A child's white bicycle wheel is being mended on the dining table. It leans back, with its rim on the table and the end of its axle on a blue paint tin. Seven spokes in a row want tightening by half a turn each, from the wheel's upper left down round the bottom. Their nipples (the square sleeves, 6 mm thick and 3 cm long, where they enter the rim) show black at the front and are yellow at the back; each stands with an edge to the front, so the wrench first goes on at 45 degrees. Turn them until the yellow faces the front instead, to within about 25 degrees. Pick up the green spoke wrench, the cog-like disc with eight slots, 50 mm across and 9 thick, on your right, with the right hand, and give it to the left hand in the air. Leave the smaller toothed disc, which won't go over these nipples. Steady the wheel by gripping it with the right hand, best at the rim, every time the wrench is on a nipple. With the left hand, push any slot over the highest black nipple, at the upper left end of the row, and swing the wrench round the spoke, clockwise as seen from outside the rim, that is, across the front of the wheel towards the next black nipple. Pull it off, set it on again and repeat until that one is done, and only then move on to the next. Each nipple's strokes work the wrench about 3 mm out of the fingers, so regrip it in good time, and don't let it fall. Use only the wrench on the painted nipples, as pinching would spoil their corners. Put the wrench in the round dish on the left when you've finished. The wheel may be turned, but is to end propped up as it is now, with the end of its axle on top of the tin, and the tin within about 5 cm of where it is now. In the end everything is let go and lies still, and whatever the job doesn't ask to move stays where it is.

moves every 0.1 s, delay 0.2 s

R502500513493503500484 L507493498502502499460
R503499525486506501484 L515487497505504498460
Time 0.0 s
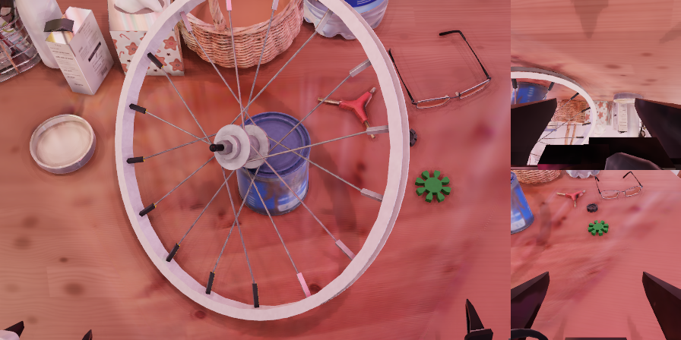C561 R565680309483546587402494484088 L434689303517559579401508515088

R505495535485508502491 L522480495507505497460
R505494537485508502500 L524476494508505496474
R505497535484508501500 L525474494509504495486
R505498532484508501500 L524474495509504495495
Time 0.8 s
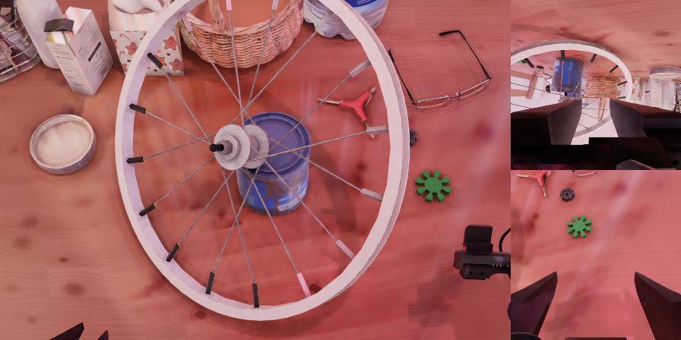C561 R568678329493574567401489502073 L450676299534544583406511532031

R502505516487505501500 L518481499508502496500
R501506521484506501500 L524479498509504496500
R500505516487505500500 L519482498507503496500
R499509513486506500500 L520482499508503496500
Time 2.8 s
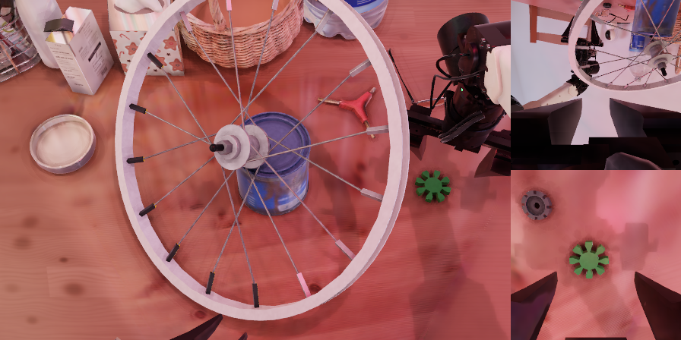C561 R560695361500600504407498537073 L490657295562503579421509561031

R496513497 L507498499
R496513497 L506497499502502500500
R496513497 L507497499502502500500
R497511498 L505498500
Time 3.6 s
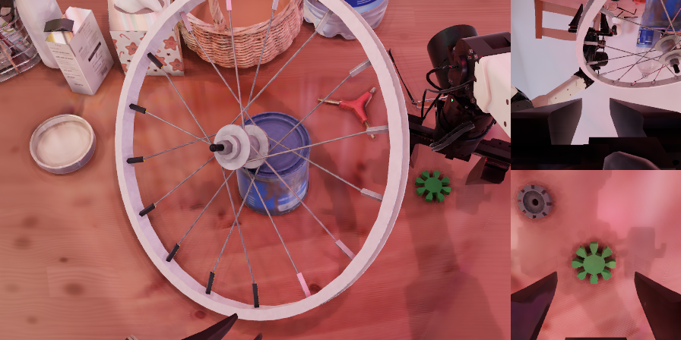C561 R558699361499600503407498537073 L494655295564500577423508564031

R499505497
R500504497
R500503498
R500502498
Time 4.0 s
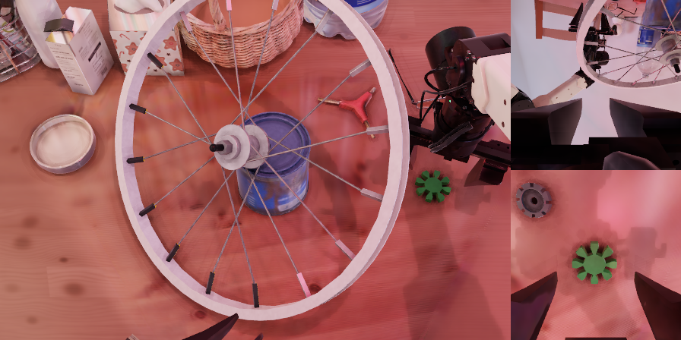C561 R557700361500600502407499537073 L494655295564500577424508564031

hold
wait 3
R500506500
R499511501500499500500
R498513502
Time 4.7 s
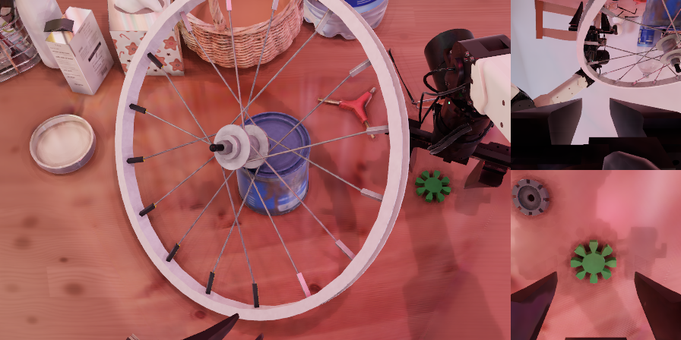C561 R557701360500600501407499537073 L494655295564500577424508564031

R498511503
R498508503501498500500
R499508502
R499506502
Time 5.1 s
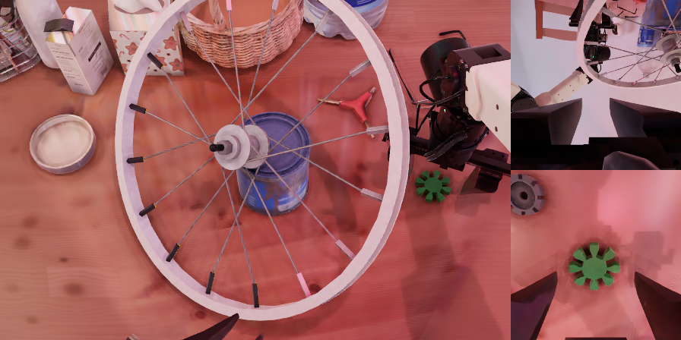C561 R557705360500600501407499536073 L494655295564500577424508564031

R500506502
R500507502
R500506502
R500503502501499500460
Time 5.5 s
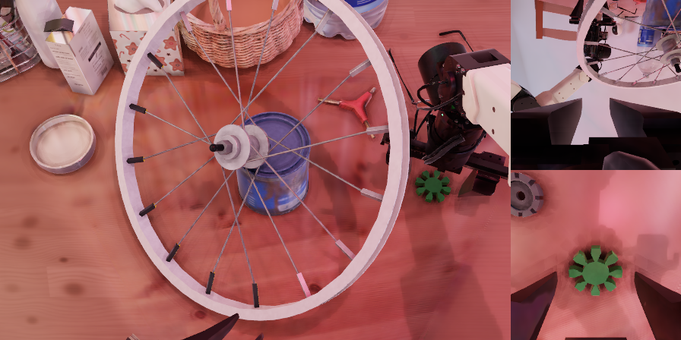C561 R557707360500600501407499536073 L494655295564500577424508564031

R500501502501499500460
R500500502501499500460
R500500502501499500460
R500500501501499500460
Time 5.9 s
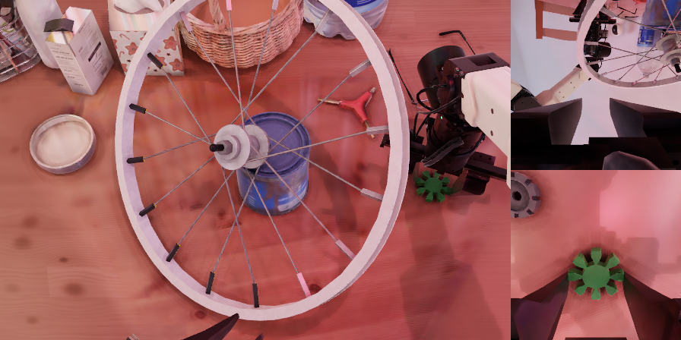C561 R557708360500600501407499536050 L494655295564500577424508564031

R500500502501500500460
hold
hold
hold
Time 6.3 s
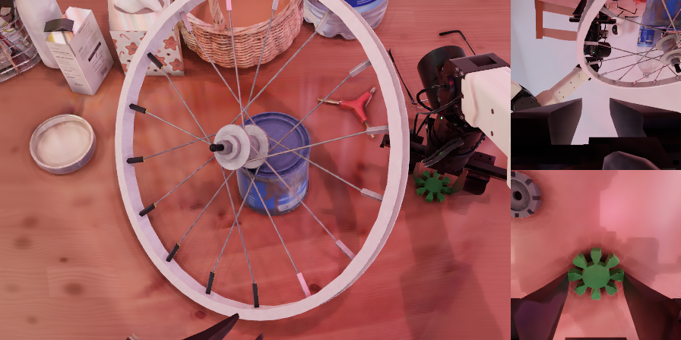C561 R557708360500600501407499536050 L494655295564500577424508564031

hold
R503485500503501505490
R506470500506502510490
R502458489509503516490
R497457480511503518490
R487463468510502520490
R483467464511502520490
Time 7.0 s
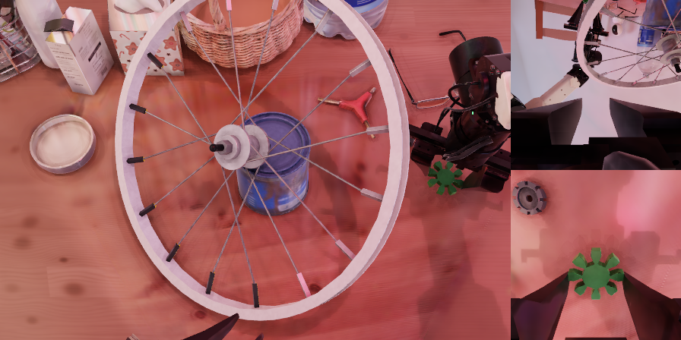C561 R559698357488599509409486538050 L494655295564500577424508564031

R483472465511503519490
R484475469510503517490
R486478474509503515490
R486478473508503514490
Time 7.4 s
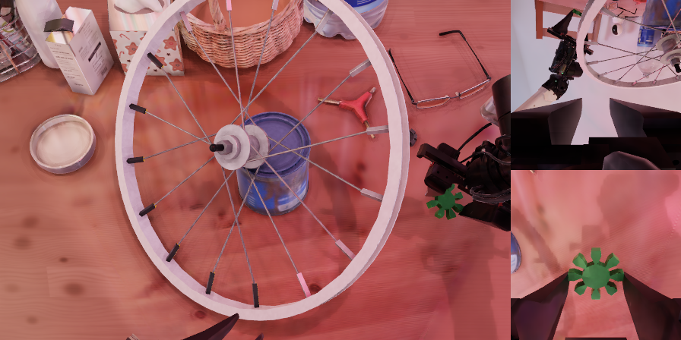C561 R554688343468592522416462538050 L494655295564500577424508564031

R486477472508503515490
R486477472508502515490
R486477472509502515490
R486476471509502515490
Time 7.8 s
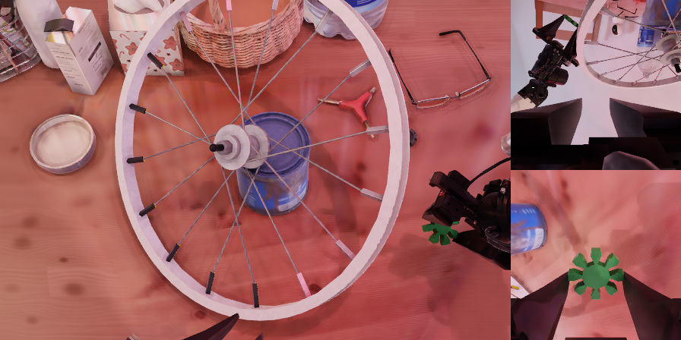C561 R550681331455583531425445537050 L494655295564500577424508564031

R487477472508502515490
R486476472508502515490
R484476471509502515490
R484477473508502515490
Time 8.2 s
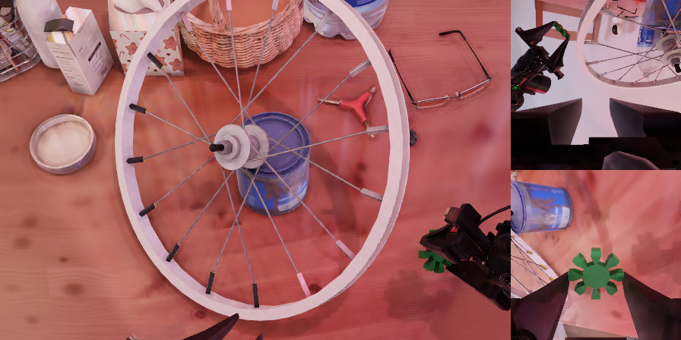C561 R546674320443572541436431533050 L494655295564500577424508564031

R480477475508502516490
R475477476509502517490
R477478481508501515490
R475479487508502514490
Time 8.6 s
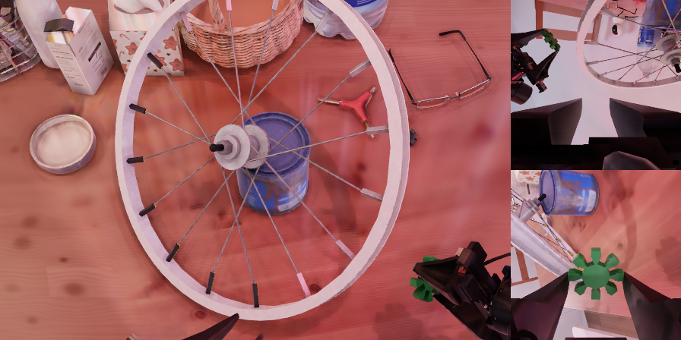C561 R540668309434557549450418527050 L494655295564500577424508564031

R470480489509503515490
R471480492509504514490
R470479497509505515490
R467480499509505515490
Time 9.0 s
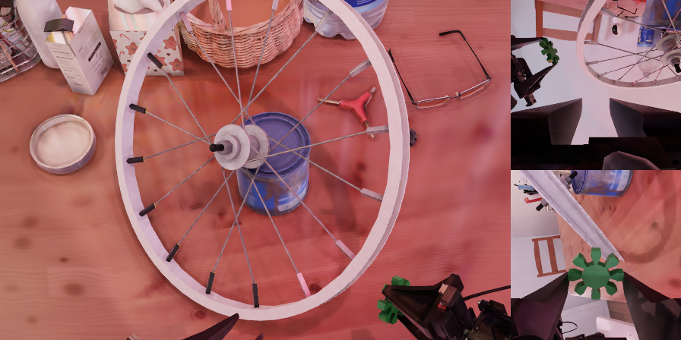C561 R529663303426541554464409520050 L494655295564500577424508564031

R466479499509504516490
R467478501509505516490
R470478503509505515490
R474479503508504513490
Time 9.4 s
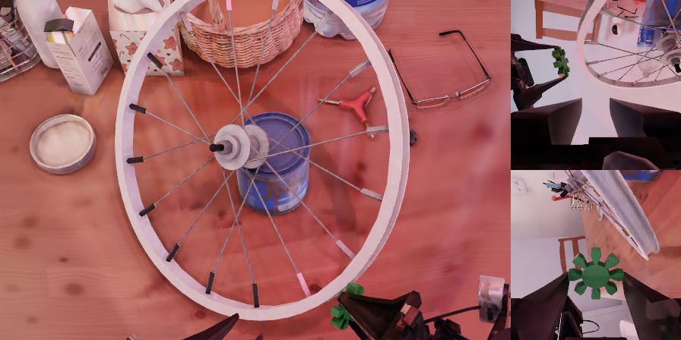C561 R517661301423526559478404514050 L494655295564500577424508564031

R479480503507503512490
R487484501505501509490
R490487503504501507490
R491490505503500505490
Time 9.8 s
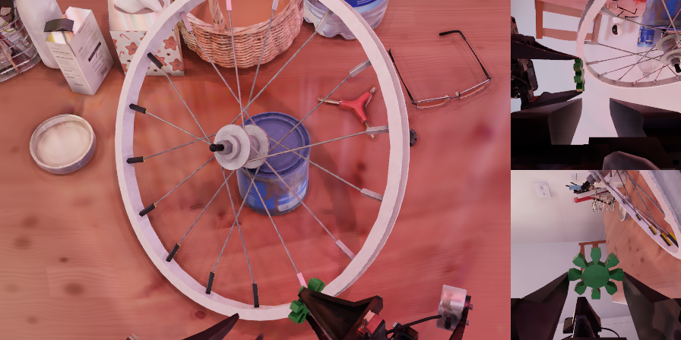C561 R507657301424514563489401508050 L494655295564500577424508564031

R491491505502500504490
R492489504502500504490
R492490504502500503490
R493491504502499503490
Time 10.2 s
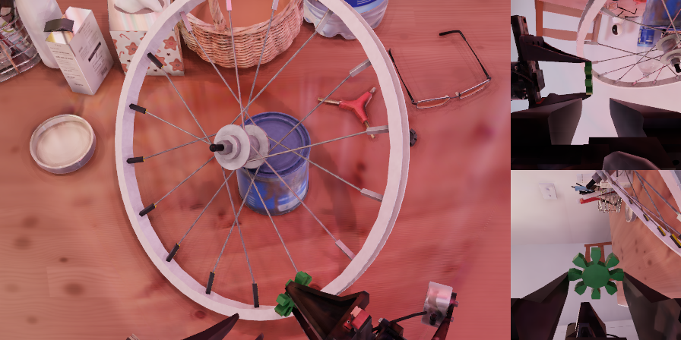C561 R504657303424511564491401507050 L494655295564500577424508564031

R493491503502499503490
R495491502502499503490
R496491500502499503490
R498492499502499503490
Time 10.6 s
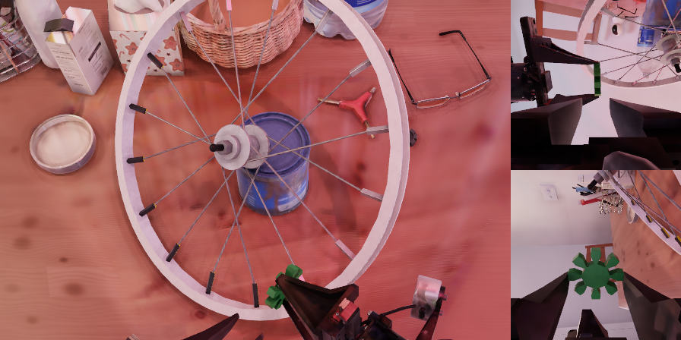C561 R502657305424511565492401506050 L494655295564500577424508564031

R499492499502499503490
R499492499501499503490
R499493499
R499495499
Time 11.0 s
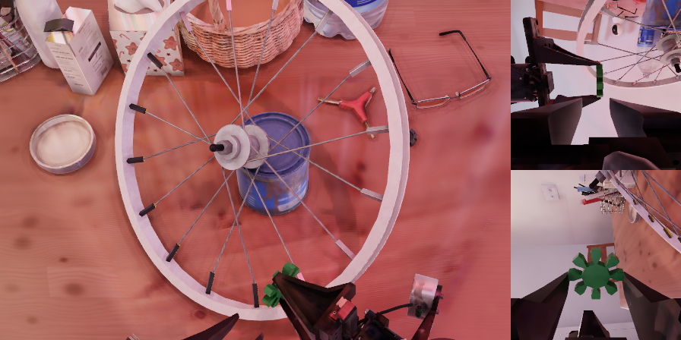C561 R501656305424509565493400506050 L494655295564500577424508564031

R500496499
R500497500
hold
hold
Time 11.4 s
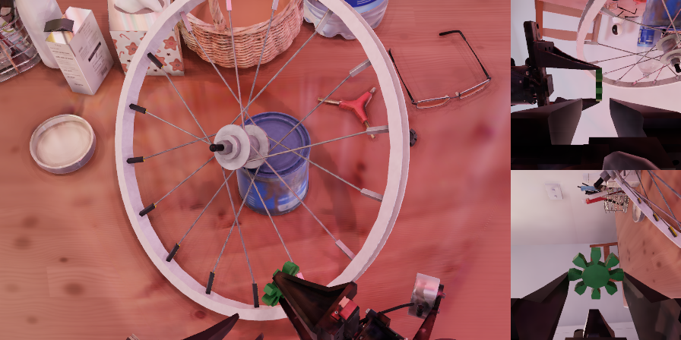C561 R501655305424508564494400505050 L494655295564500577424508564031

hold
L506501510
L511501517
L511500515500500499500
L510498512
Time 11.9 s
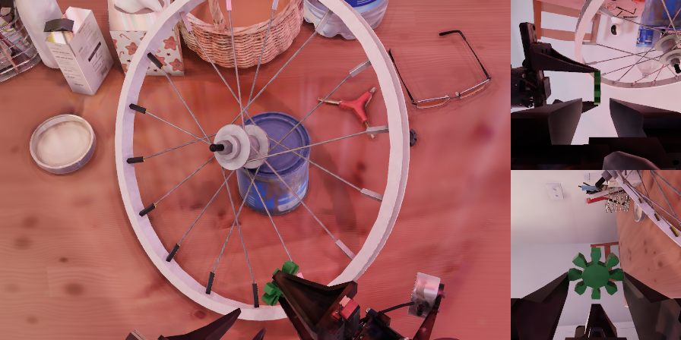C561 R501654305424507564495400505050 L495656297564500577423507563031

L509498511
L508499510
L507500508
L505500505
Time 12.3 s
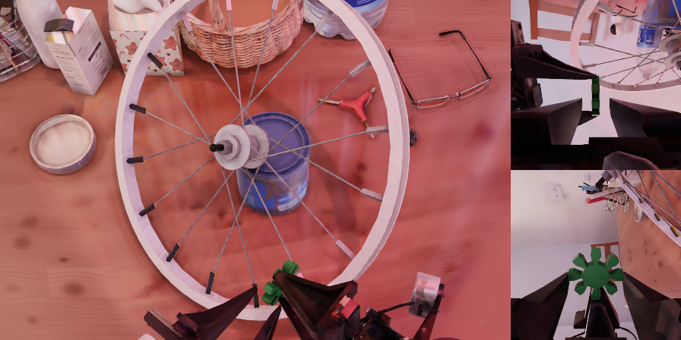C561 R501654305424507564495400505050 L499656302563500577423507563031

L504500504
L504499505
L505500505
L506500505
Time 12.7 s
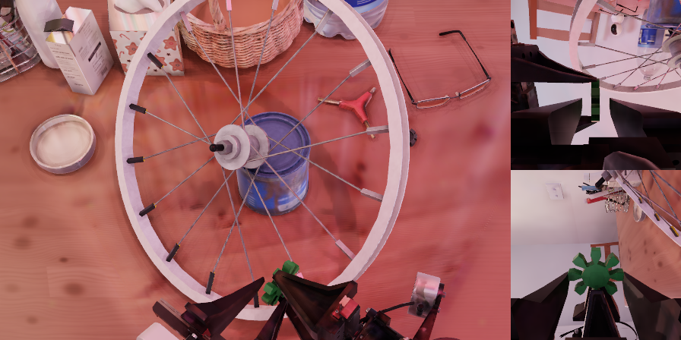C561 R501655305424507564495400505050 L501656305564500577423507563031

L504500504
L502500502499500500469
L501500500499500500469
L500501500499500500482
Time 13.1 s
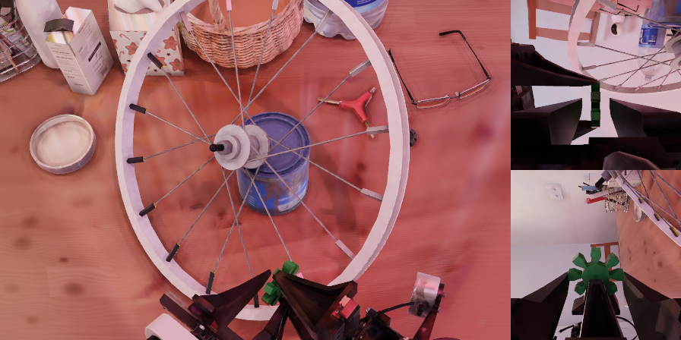C561 R501655305424507564495400505050 L502655306564500577423507563024

L500502499499500500491
L500501500499500500491
L500501500500500500491
hold
hold
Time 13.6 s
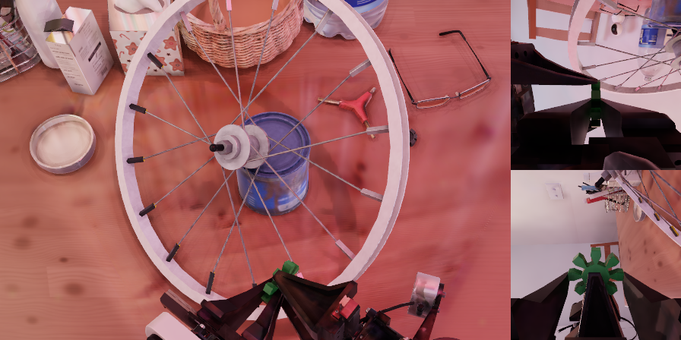C561 R501655305424508564495400505050 L502655306564500577423508563009

hold
hold
R500500500501500500521
R500500500501500500521
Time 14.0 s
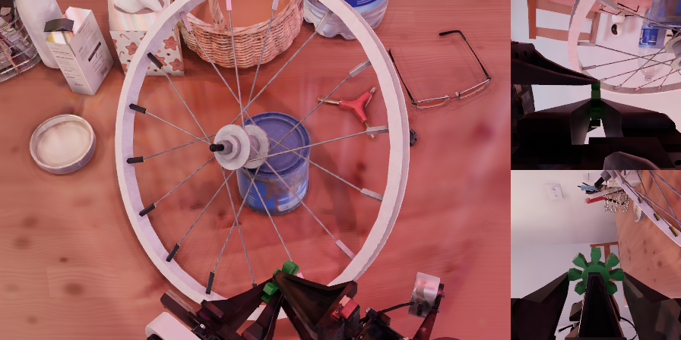C561 R501655305424508564495400506050 L502655306564500577423508563009

R500499500501500500519
R500503499
R500503499
R500503499
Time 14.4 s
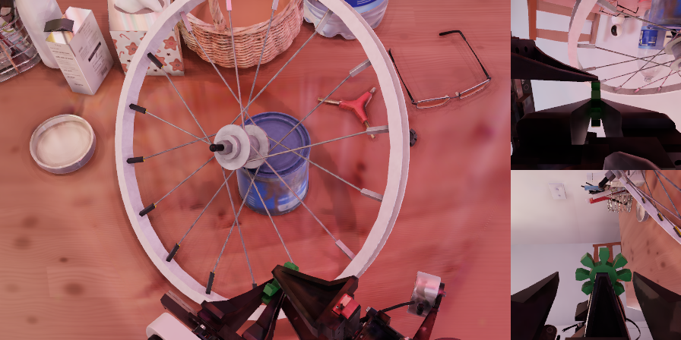C561 R501654305424506564496400504070 L502656306564501577423507563009

R500503500
R512501492
R524499484500500499500
R532497490504499494500
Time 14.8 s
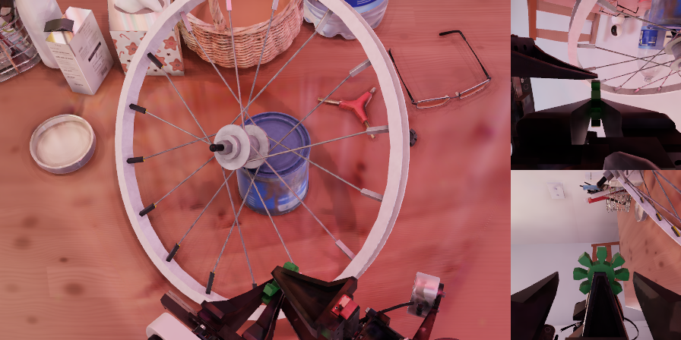C561 R502654304424507564495400504070 L502656306564501577423507563009

R536500500508498489500
R529502503507497489500
R527502504508495487500 L491496510495500501491
R530500508510495486500 L482492520490500503491
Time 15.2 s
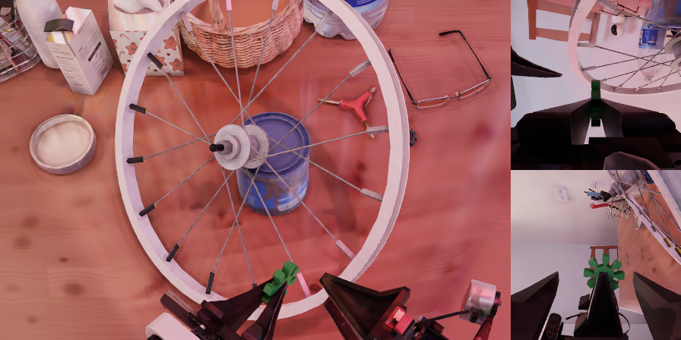C561 R514652303424506565489401497070 L502656306564500577423508563009

R523499506508495489500 L484495518490500504491
R519499503507494490500 L484503516488502506491
R521497505508495490500 L480503520486503507491
R524495506510495490500 L475497525485502506491
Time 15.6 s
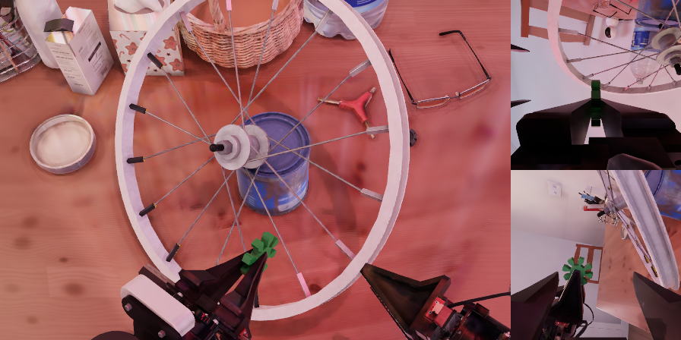C561 R525652306423512563475404487070 L497651313563507577422512562009

R514497502507496493500 L485502514489502504491
R513497503507495493480 L485508514488502505491
R518497507508496492480 L481508520486502505491
R522496509510496490488 L474505526485501505491
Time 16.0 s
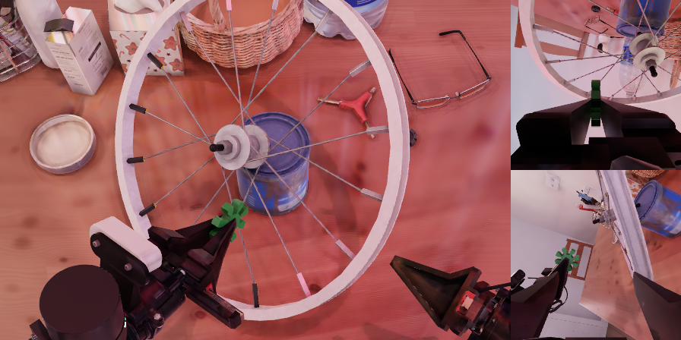C561 R532651309422514561465409478067 L489650321563522575422517561009

R513501510510495490500 L475510524484502505491
R505505513510495490500 L475514523484502505491
R501506516511495490500 L475515523485502506491
R501500511509497493500 L485511513490502504491
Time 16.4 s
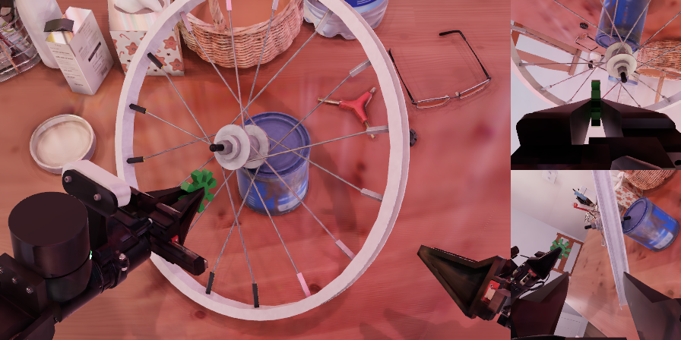C561 R539652313422518560456416469051 L479651331561537570421524557009

R497501510508498494500 L485512513490503504491
R494505512508498494500 L482513517488503504491
R492508515508498493500 L475516524486502505491
R495503511507499495500 L484513513490502504491
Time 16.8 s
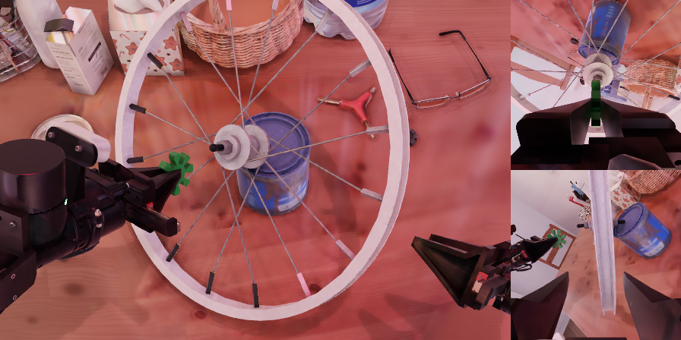C561 R538654317421520558450423460051 L472654339560549563421528554009

R498498506505500498500 L484513512490502504491
R500496503 L481512517488503504491
R500497501 L474516523485502505491
L484514512489502503491
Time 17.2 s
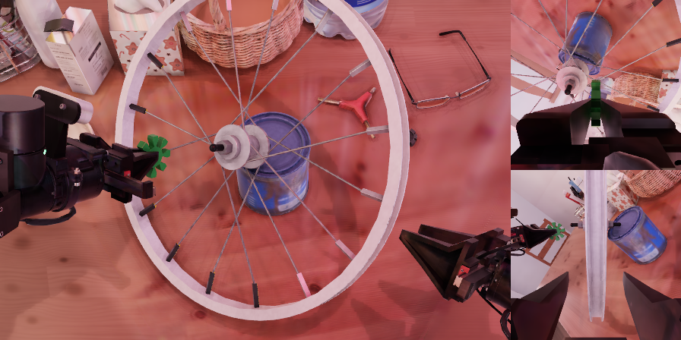C561 R536657320422521558447428455051 L464658347558560555419531550009

L485515511489503503491
L483514516487503503491
L476519522485502504491
L485515509488502503491
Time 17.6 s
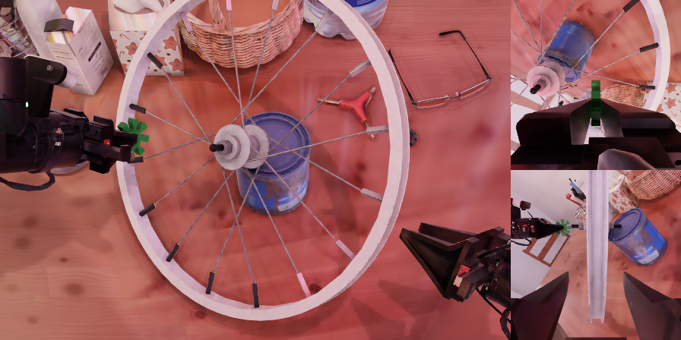C561 R536656320422521559447428454051 L457661355555569546418534546009

L490517507488502502491
L491517511488502502491
L488521513487502503491
L490519508488502503491
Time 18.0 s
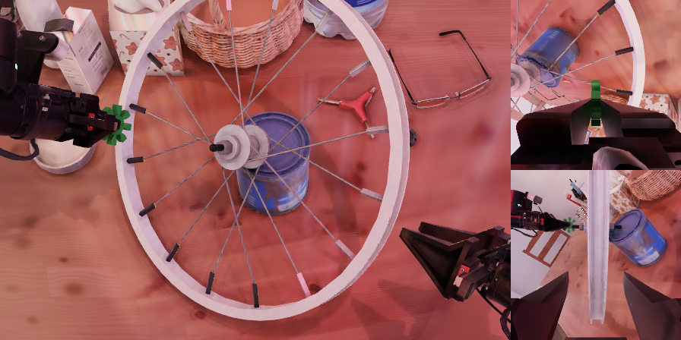C561 R536656320422520559447429454051 L450666362552577536417537542009

L494512502492502502491
L497512500493501501491
L499513501493501501491
L499515502493501501491
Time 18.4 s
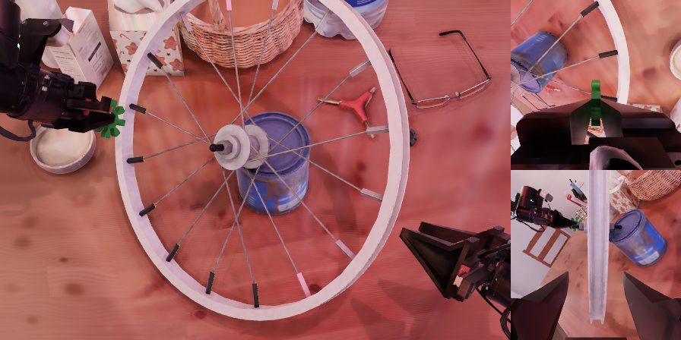C561 R536656320422520559447429454051 L447670367550582528416538539009

L499514500494501501491
L499511500495501501491
L499511500495501501491
L499512500494501501491
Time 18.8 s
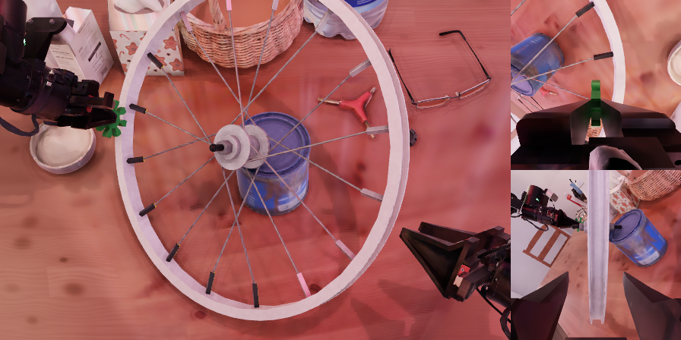C561 R536656320422520559447429454051 L447673369550583524416539537009

L499511498494501501491
L499508497495501501491
L500506496497501501491
L500505495
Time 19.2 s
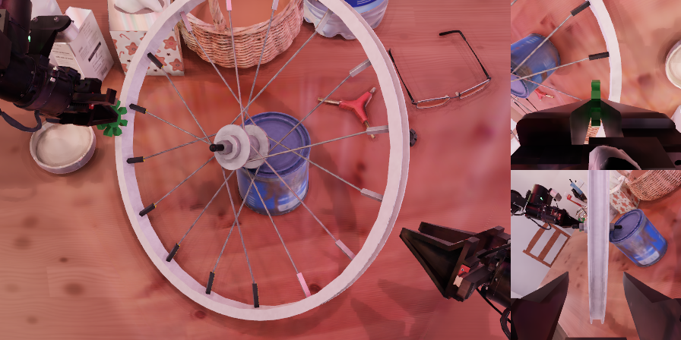C561 R536656320422520559447429454051 L446676371549585521416540536009

L500505495
L501503496
L501503497
L501502498
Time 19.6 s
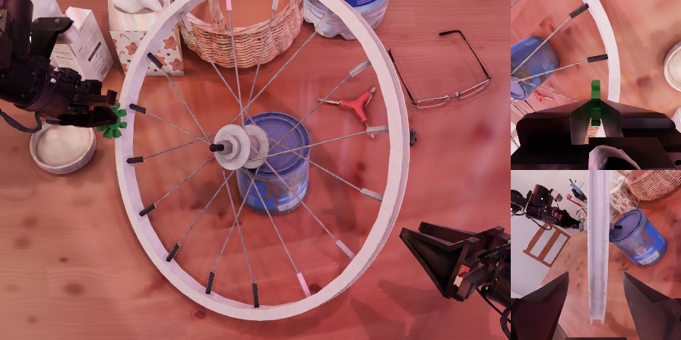C561 R536656320422520559447429454051 L446676370548585520415539536009

L500502498
hold
hold
hold
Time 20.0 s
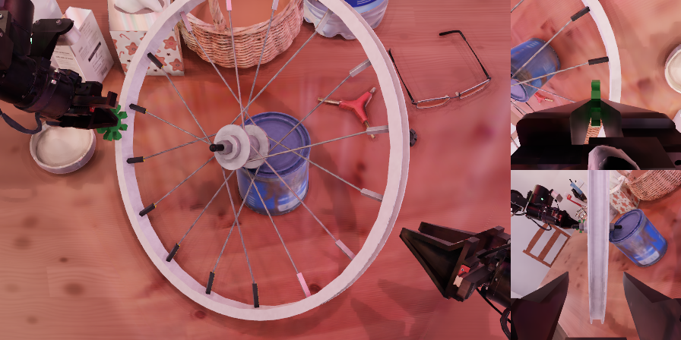C561 R536656320422520559447429454051 L446677369548585519416540536009

hold
R493503507
R487505513
R485504515
R486501514
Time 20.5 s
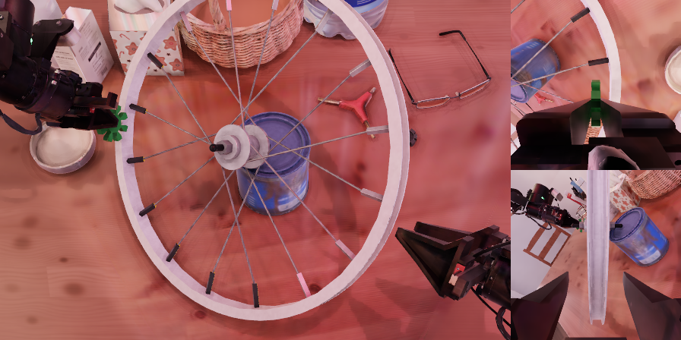C561 R535657321421521558447428454051 L446677369548585519416540536009

R487501512
R489501510
R494499506501501500460
R498498503501501500460
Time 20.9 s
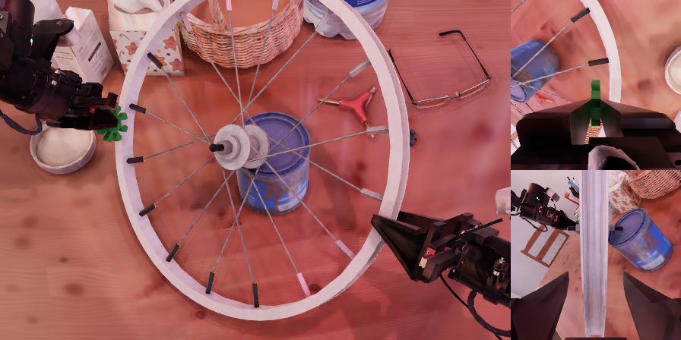C561 R529659326421521558447428455051 L446677369548585519416540536009

R500499502501500500463
R500500501500500500480
R500499501501500500479
R500499501501500500479
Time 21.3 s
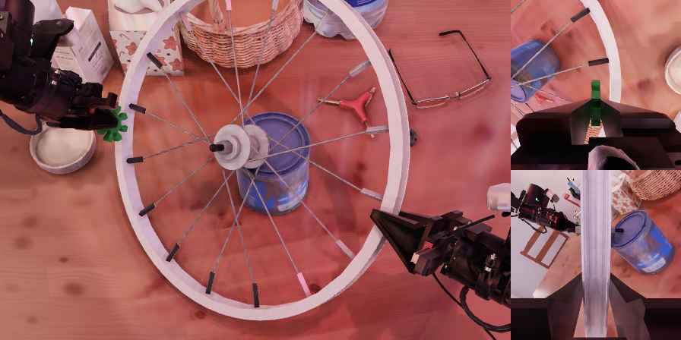C561 R528659327422521559447429454022 L446677369548585519416540536009

R502497503499499499490
R503494506498497499490
R504492510496495497490
R505490512495493496490
R505488514493491494490
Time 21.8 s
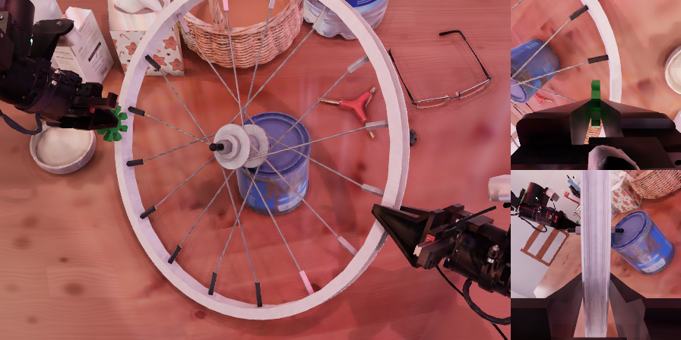C561 R529658329420523556447428454022 L446677369548585519416540536009

R506487516492490493490
R505487517492489492490
R504487516492489492490
R503489516492489492490
